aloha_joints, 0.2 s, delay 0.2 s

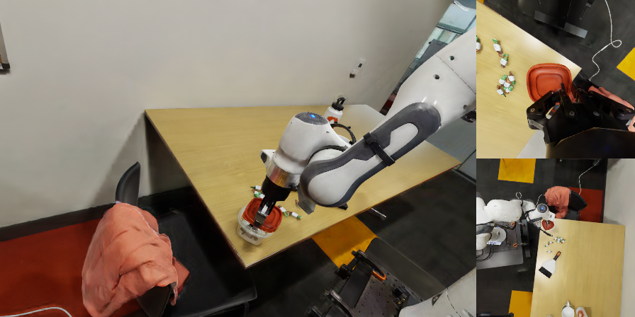R joints 5 19 5 -140 -6 159 -3, 472 96 116, -1 0 -100, -29 96 0, 22. Camera 294 626 662, 43 -71 -56, -70 -65 29
[0.096, 0.328, 0.084, -2.442, -0.105, 2.775, -0.046, 0.25]

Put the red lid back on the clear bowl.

[0.107, 0.347, 0.073, -2.411, -0.107, 2.766, -0.042, 0.00]
